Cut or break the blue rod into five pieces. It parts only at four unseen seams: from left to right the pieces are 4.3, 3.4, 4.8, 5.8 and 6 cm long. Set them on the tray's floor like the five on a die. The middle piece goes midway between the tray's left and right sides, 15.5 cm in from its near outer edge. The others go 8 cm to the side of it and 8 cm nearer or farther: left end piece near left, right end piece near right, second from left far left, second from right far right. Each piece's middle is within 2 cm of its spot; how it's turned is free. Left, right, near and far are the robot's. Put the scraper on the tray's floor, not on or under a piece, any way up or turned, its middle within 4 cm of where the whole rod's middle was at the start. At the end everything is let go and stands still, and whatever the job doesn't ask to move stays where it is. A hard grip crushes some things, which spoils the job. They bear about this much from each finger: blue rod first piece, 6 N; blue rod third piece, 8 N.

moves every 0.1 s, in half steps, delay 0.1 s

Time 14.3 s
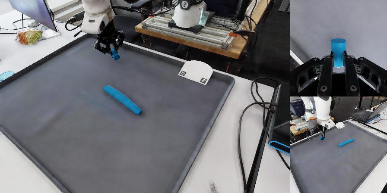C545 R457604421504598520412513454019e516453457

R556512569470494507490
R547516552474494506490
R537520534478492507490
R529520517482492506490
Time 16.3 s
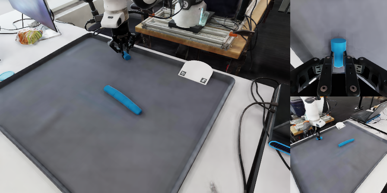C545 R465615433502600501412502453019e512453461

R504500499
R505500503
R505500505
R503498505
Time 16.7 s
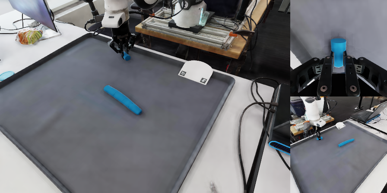C545 R465616433500600500413500451019e511453461

R503498503
hold
hold
hold
R502498500500500500540
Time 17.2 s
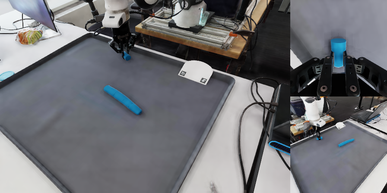C545 R465616433500600500413500451019e511453461

R500496500500500500540
R500496500500500500540
R500494500500500500535
R499480496500498500526
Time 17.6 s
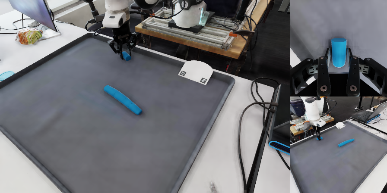C545 R466616433500600501413501451043e512453461

R498464491500496500517
R496436474500492500508
R497414462500486498500
R495420437502486499500
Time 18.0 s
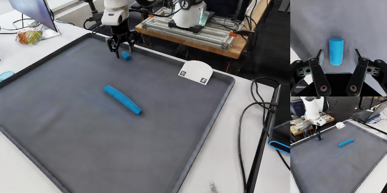C545 R465612431500600500415500448065e514451463

R491436418502488499500
R489460419502490499500
R486484414504492499500
R482500411505492497500
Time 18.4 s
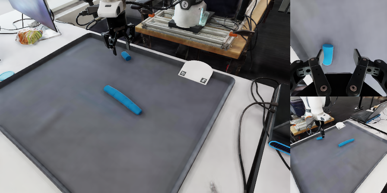C545 R464602421499600498419498441065e520447466

R480510403505492497500
R478518396505492497500
R474522393507492498500
R474524393507492498500
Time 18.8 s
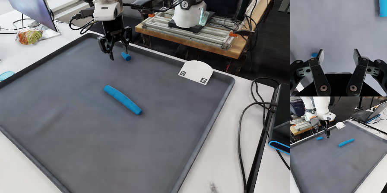C545 R462600408499600497423497436065e519449462

R473526391507492498500
R473526391507492498500
R474526393507492498500
R478524421507494498500
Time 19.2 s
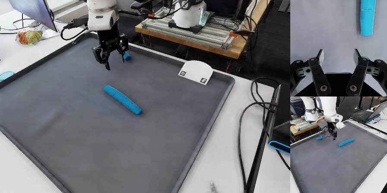C545 R460601394499600497427498431065e516453455

R480522427507496498500
R480522436508496500500
R482520436508496500500
R486518439506498499500
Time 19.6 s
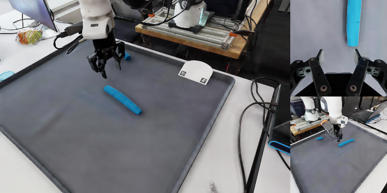C545 R458602384500600498431498428065e513457450

R488518448506498499500
R487518458506500499500
R490518465506500499500
R491518469506500499500
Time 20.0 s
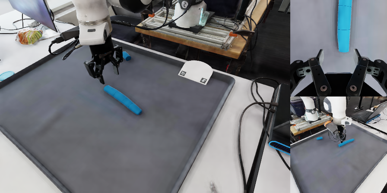C545 R457603378500600497433498426065e512460447

R491516469506500499500
R493516470506500499500
R493516470506500499500
R494516474506502499500
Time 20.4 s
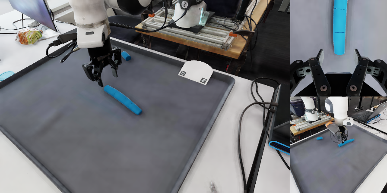C545 R456603375500600497433498425065e511461446

R494516480508502500500
R495516486508502500500
R496514489508502500500
R496514491506504499500
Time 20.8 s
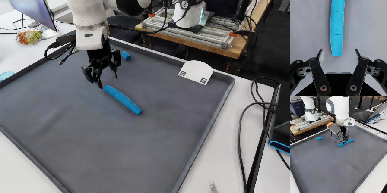C545 R456603373500600498434498425065e511462445

R496514491506504499500
R496512491506504499500
R498510493
R497506497
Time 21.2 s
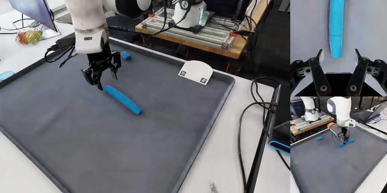C545 R456604372500600500433500426065e510464444

R496502501
R497498503
R499496504
R501496502
